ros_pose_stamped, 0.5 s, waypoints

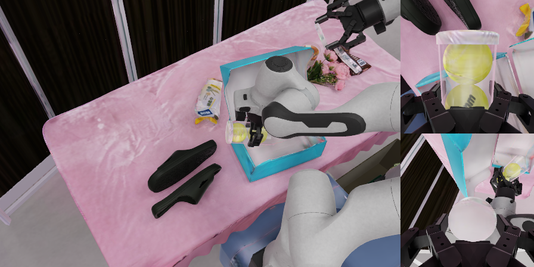R 410 -105 424, 34 79 -51, -93 20 -31, 73. L 372 141 139, 5 12 -99, 87 -49 -1, 68. Camera -154 637 1213, 48 -28 -84, -51 -86 0
right_pose: {position: {x: 0.4096, y: -0.1054, z: 0.4237}, orientation: {x: -0.603, y: 0.627, z: 0.193, w: 0.454}}
right_gripper: {position: 0.0734}
left_pose: {position: {x: 0.3717, y: 0.1411, z: 0.1386}, orientation: {x: -0.861, y: -0.505, z: -0.051, w: 0.038}}
left_gripper: {position: 0.0678}

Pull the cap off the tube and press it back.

right_pose: {position: {x: 0.3941, y: -0.1079, z: 0.4189}, orientation: {x: -0.618, y: 0.621, z: 0.202, w: 0.439}}
right_gripper: {position: 0.0334}
left_pose: {position: {x: 0.3709, y: 0.1460, z: 0.1357}, orientation: {x: -0.880, y: -0.424, z: -0.194, w: 0.089}}
left_gripper: {position: 0.0278}
